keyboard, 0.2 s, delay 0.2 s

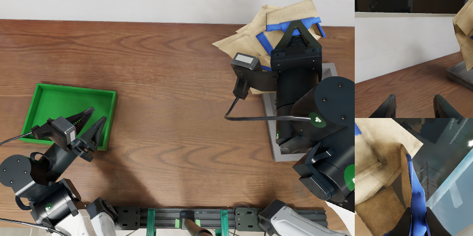R 202 341 270, 15 0 99, -45 -89 7, 11. L -176 553 191, 59 0 81, 80 -4 -59, 35. Camera 885, 2 95 32, 100 -2 0

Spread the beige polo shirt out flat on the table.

R> x11 L> r1
